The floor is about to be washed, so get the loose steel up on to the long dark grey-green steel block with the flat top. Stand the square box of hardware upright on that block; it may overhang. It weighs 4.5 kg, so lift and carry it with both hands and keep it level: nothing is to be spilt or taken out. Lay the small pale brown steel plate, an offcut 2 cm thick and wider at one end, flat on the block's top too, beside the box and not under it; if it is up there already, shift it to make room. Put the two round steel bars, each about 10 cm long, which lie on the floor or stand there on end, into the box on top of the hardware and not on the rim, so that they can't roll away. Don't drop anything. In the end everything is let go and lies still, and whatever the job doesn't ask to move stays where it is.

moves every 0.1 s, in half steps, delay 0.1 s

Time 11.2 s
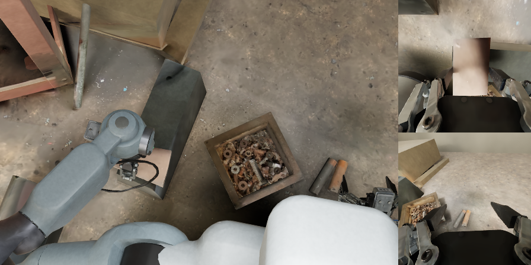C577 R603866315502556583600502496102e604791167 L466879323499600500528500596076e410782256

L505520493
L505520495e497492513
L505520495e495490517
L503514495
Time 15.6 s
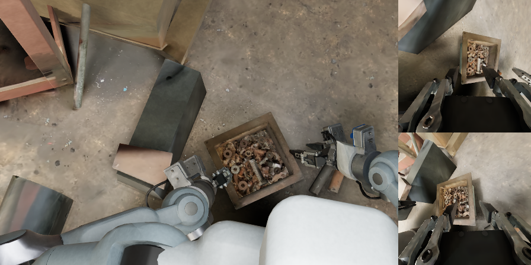C577 R567886334447578534584540537055e653801235 L517882315526589538581459542054e416791255

R489516506496496503500 L508528500502506500500
R495512503e518480535 L504516499
R498512502e522474536 L503512504
R502514502 L505512505
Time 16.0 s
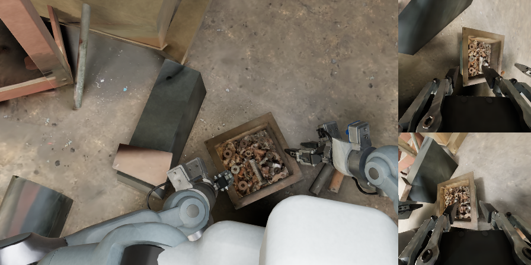C577 R565889335445578531582543538055e653800240 L518887315527588538582458539054e417793254

R498514500 L505514505
R496512503e509488525 L504514507
R495510505e513482532 L504514507
R500514502 L503514505
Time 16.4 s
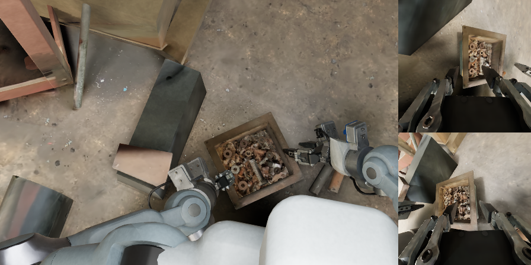C577 R564891336445578531582543538055e655798244 L519890316527588538582458539054e418795254

R502510500 L503508505
R502504500 L501504504
R500500502e505490513
Re505490513
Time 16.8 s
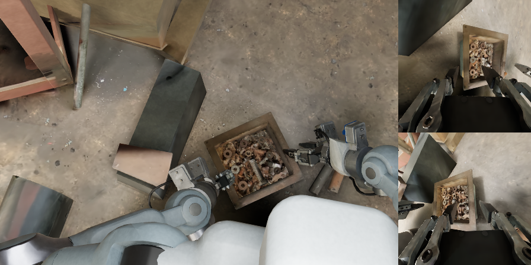C577 R564892336446578531582542538055e656797246 L519892316527588538582458539054e419796254

R504502501
R502504500
hold
hold
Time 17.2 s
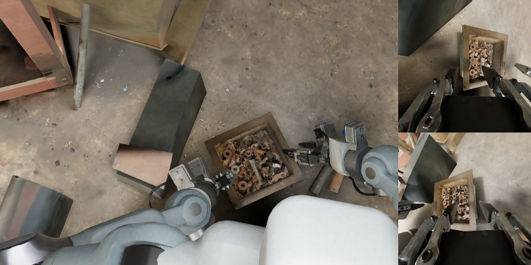C577 R564892336446578531582542538055e657796247 L519892316527588538582458539054e419796254

hold
hold
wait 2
R495514503 L501514504
R489528506 L501530506
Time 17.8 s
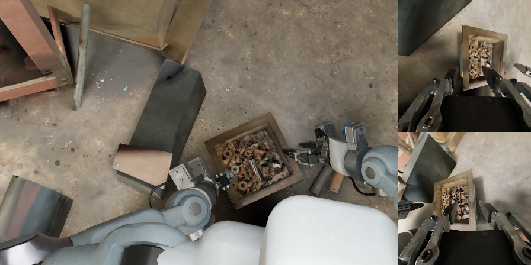C577 R564893336446578531583542538055e656796248 L519892316527588539582458539054e420796254

R481542508 L502546510
R479548508e480514533 L502554512
R489532504e492500530 L498534511
R491528506 L498530509
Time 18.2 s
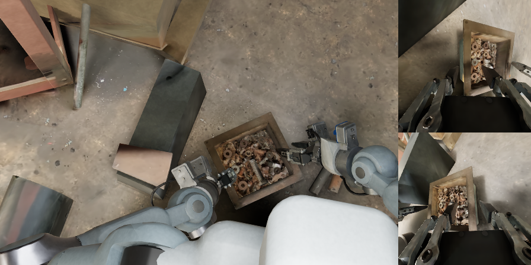C577 R560900337446578531582543538055e653799252 L520900318527588539582458539054e423800254

R488528511 L504530511
R483524506 L504528509
R489520504 L502522510
R489518506e493500524 L504518509
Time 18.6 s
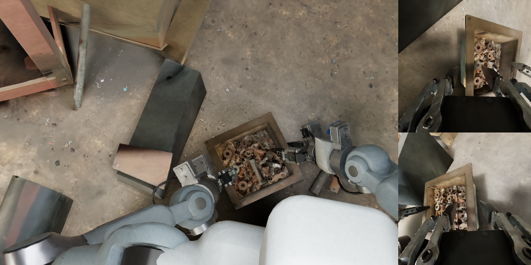C577 R558904339446578531583542537055e650801255 L521904320527588538582458539054e425802254

R491512504e497494523 L503514505
R498504502500500500460 L500506502502502500460
R500500500500500500460 L498502500502502500460
R500500500500500500460 L495502497500500502460
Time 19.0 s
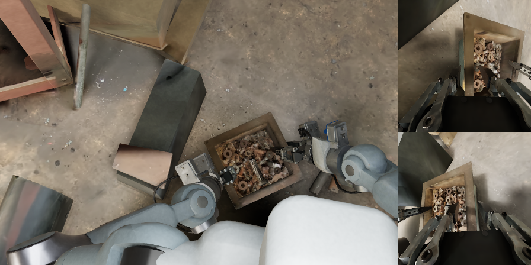C577 R557907340446578531583542537045e650801258 L522907322528588539582457538043e427804255

R498500498500500500474 L498500498500500502476e502502491
R495498497500498500480 L500498500500500500481
R495498497500498500480 L500498500500500500481
R495498497500498500480 L500498500500500500481
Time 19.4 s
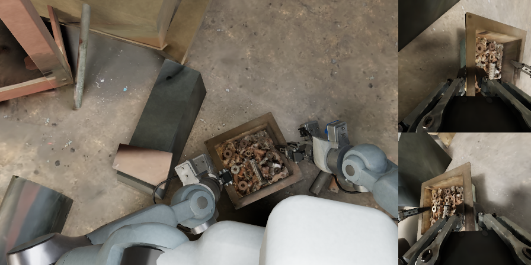C577 R558907340446578531583542537020e650801258 L521907321527588539582458538020e427804254

R492494502 L503496504
R491490506 L505492505
R491488506 L506492507
R488484511 L508490509
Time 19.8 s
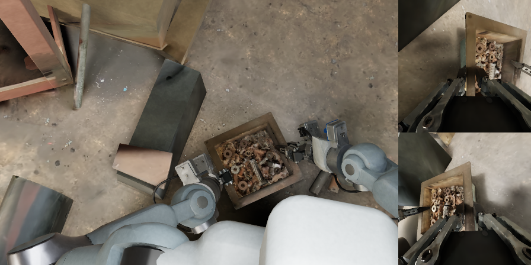C577 R558907340447579531583541538020e650800259 L521907321527588539583459538020e427804254

R486482513 L511488512
R485480515e505488522 L511486514
R485480515e504488520 L511486514
R487480515 L511486512
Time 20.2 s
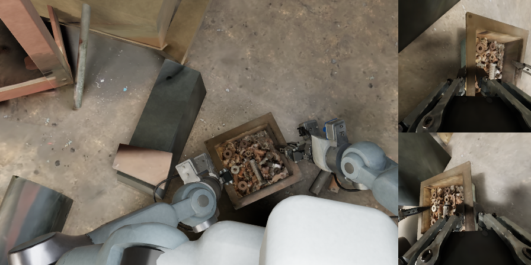C577 R558907340448580530583541537020e650800260 L521907321526589538583460538020e427804254

R485480515503502505490 L511486512
R485480515503502505490 L511486512
R485480515503500505490 L511488512
R487480515503500505490 L511488512
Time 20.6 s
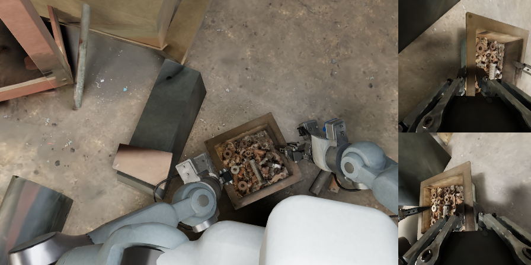C577 R558907340448580529583541537020e650799261 L521907321526589537583460538020e427805254

R487482515 L511488512
R487482515 L510490510
R488484513 L510490508
R489488508 L509492506
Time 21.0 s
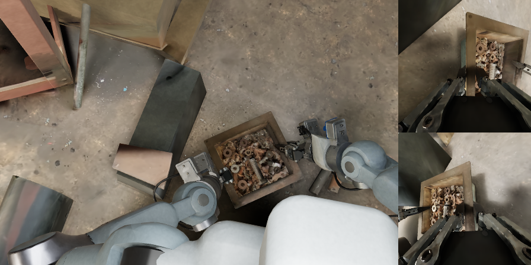C577 R558906341447580530583541537020e650799261 L521907322525589538583460538020e427805254

R489490504 L509494502
R490492502 L508496500
R490492502 L508496500
R490492502 L508496500
R490492502 L508496500
R490492502 L508496500
R490492502 L508496500
R490492502 L508496500
R490492502 L508496500
R490492502 L508496500
R486480503 L507484503
R484468503 L503472504
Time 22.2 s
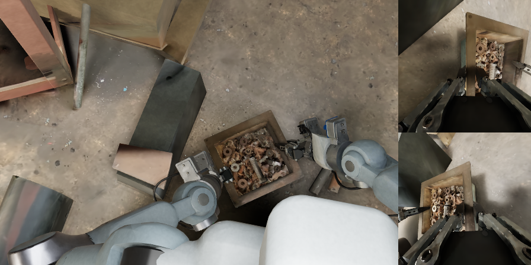C577 R558906341447579530583541537020e650799261 L521907322525589538583460538020e427805255

R479444508 L498448509
R474428512 L494432511
R470406514 L489410515
R466392515e521464522 L487396517
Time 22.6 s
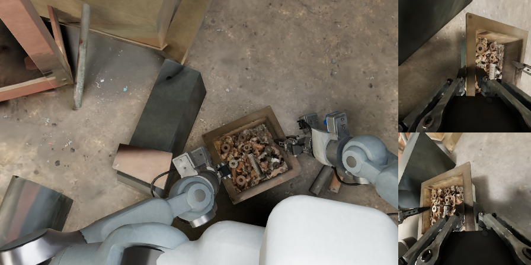C577 R556898342447579530583542536020e652797261 L520899324525589538583460539020e424801256

R460384523e519462533 L480388523e464456502
R456384525 L477386527e464454503
R447392529 L466394532
R440400535 L461402537502500498490
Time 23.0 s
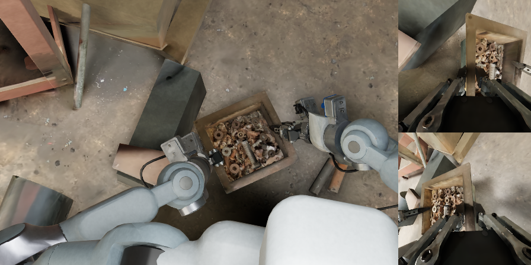C577 R551878346447579530583542536020e655791266 L514879328525589538583460539020e417793257

R435416540504496501490e480476570 L452420545
R437430542504494501490e479468576 L455434546
R437450540502494502490 L452452545
R434464536 L450464543502500500490
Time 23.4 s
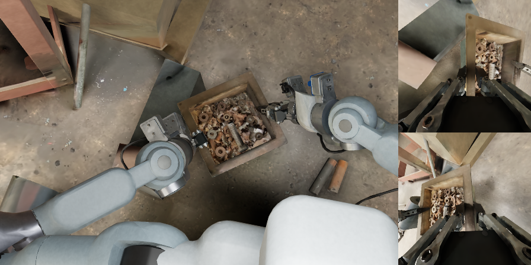C577 R540862355447579531583541537020e651787278 L504862336526589538582459540020e408777262

R432476539 L448478546e478444505
R432480545e454478573 L448482552e482448504
R431484549e451468578 L444488557504498497490
R431490549502496502490 L444494557
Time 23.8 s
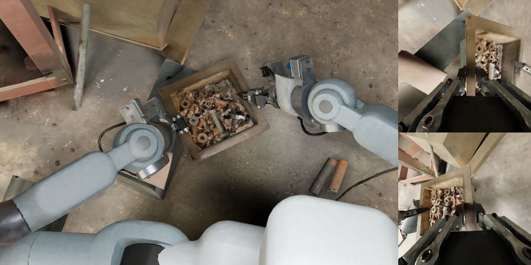C577 R529859363447579530583541537020e643786289 L493858344525589538582460540020e403765264

R430496545 L444498555
R428496546 L442498553
R428494546500496502490e437470560 L442496555
R428492548e435460563 L442494557502498500490
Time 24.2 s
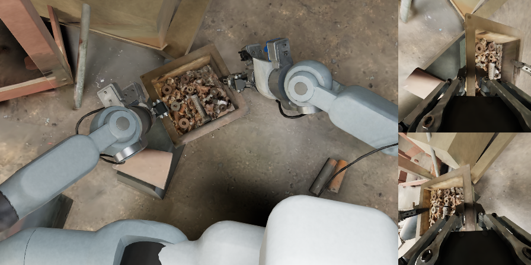C577 R517860372447580530583541538020e632784300 L482859352525589538582459541020e402757266

R436498546 L448502554e500500500
R443504539 L455508548
R455504528 L467506540
R469510517501498504490e470478525 L481512528
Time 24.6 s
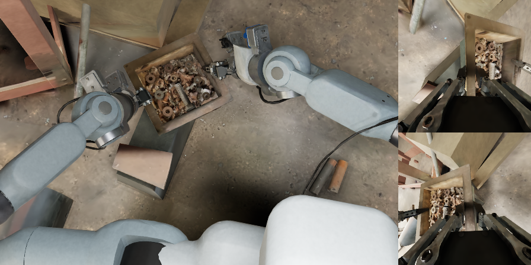C577 R508862380447580529583540539021e621780308 L472861359525589538582460541020e402757266

R477514509e480474523 L492516520
R482516504 L497516513
R482504502 L495506513
R486500503 L494500511
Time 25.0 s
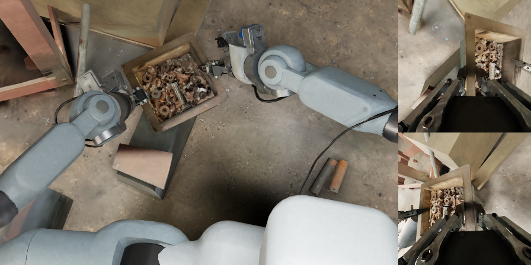C577 R506866382447580529582541539021e618777311 L471866361525589538582460541020e402762265

R492504500e496486509 L493502508
R495508497e496484509 L491504504
R501510496 L490506500
R503514495 L487508497
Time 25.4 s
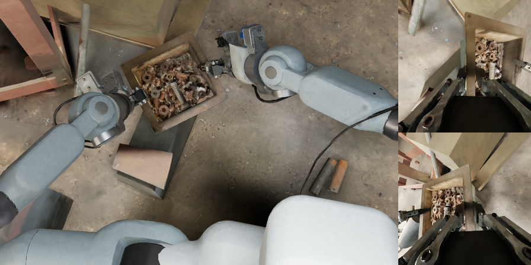C577 R506866382445578529582542540020e618775312 L471867361525589539582459541020e402762265

R505516495 L487510497
R505516495 L487510497
R505514495 L487510497
R505514495 L487508497
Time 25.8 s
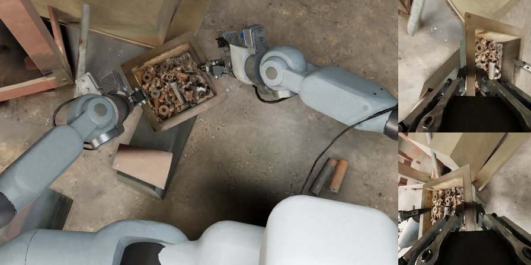C577 R506866382445578530581542540020e618775312 L471867361526588540581458540020e402761265

R505514495 L487508497
R505514495 L487510497
R505516495 L487510497
R505516495 L487510497
R505514495 L487508497
R505514495 L487508497
R505516495 L487510497
R505514495 L487510497
R505514495 L487508497
R505516495 L487508497
R505516495498498498532 L487510497498498500533
R505514495498498498532 L487510497498498500533
R507516494499500496527 L485510495498498502527
R520524500498502492510 L471520490495496505509
R523524501499502494500 L473520489495496505500
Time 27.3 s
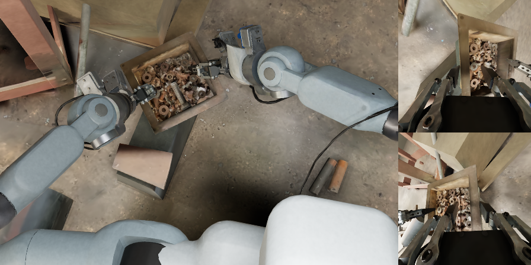C577 R503865381443577529580544541050e618775312 L472865362528587541581455539050e402761265

R519518502 L484514493
R514512499 L491508494
R511508502 L495506497
R503500504 L501498504
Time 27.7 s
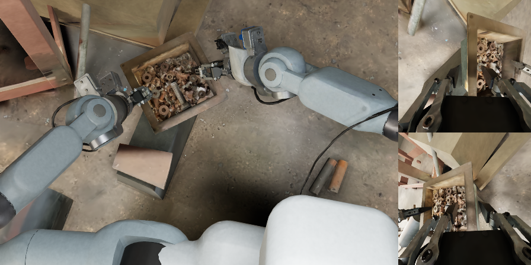C577 R505866381444578529581543541051e618776312 L470867361526588540581457541051e402760265

R495492503 L506492509
R503470495 L505488505
R516450488 L502488498
R531440481500502500500 L500486498
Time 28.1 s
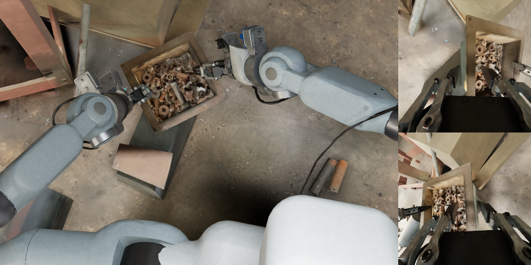C577 R507864381445578529581542540051e620774311 L470866361526588540581458541051e402760265

R535440472502504498500e554460493 L500486498
R523450473e542462495 L502490498
R528462468504506497500 L502490498
R540472459503516493500 L501486496
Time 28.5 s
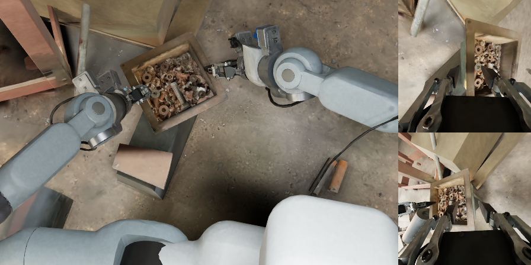C577 R514854377448579532584540537051e629768310 L469864361525588540581458541051e401755266

R546480447503518493500 L500482498
R540484445505516495500 L499482496
R544500446505518493500 L497480495
R543510442502518491500 L496476493
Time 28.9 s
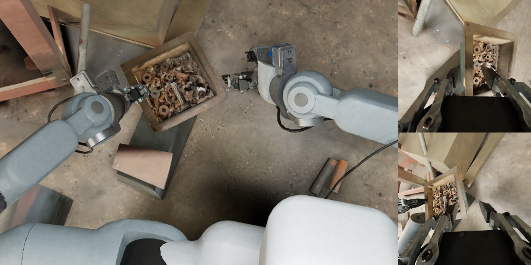C577 R525852370458581542591534526051e638768304 L469861360525588540581458541051e401750267

R543520444502518491495e526532466 L496476493500502500500
R544524448505520493495e523538463 L497474495
R540528449503520495500 L495472497
R541530451503518493500 L497474496502502500500
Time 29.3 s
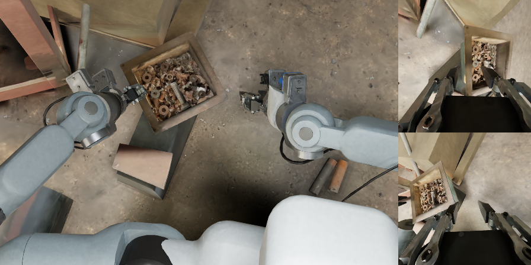C577 R536856361470582550595527513047e643773298 L467856359526588540581458540051e400753261

R543536450502518491500 L494474499502504502500
R541538451502518491500 L490474500503504504500
R541540453503516493500e506540468 L488472502505504503506
R544540454503518493500e507542464 L488472502504506501506
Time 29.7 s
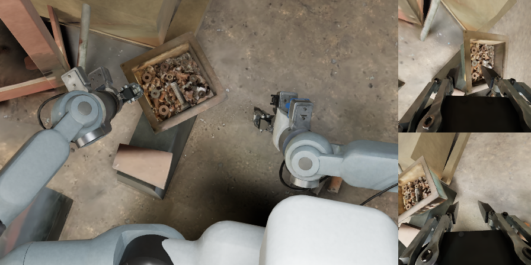C577 R545863352483581556598521500047e644778294 L466851358525588540583459538052e401756255

R543542452501520494500 L488474502502506502507
R540538455503518493500 L485474505503504504500
R544542454502518491500 L487474505505504503505
R544542454502518491500 L486474503505504503500
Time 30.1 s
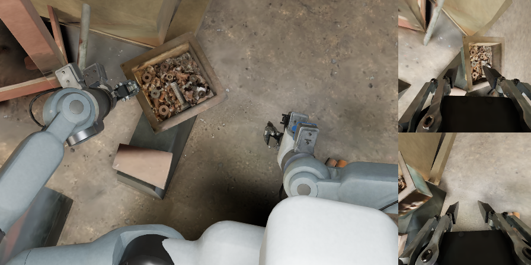C577 R555871345495580559598515487047e645785288 L463846359525588541585460533059e402758251

R542542456503518493495 L488476502503506504500e498488490
R542542456503518493495 L489476504503506504500e497482495
R546544456502518491500 L489478504505506503500
R544544456502520491500e492542461 L488478502505504503500
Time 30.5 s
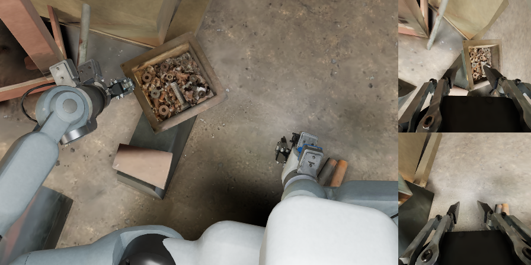C577 R564878337508578562596510474043e644791283 L460842359525587542587461529061e402757248

R544542458502520491500e492546453 L488478502502504502506e498486492
R544544456501520494500 L488478502503506504506e497480496
R547542460503520493500 L488482502503504504506
R549542461504520491500 L490484502502504502500
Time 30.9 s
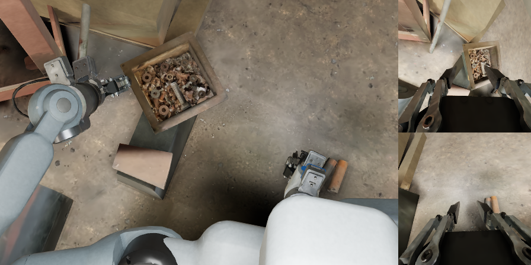C577 R573886328521576561592506461043e642799275 L458838360525587543589462525066e401756247

R546544458502520491500e491548426 L492486502
R541540461502518491500e490558396 L493488504502502502500e496478499
R532530469499514494500 L494494501e495472503
R526530480499510496500 L496496501
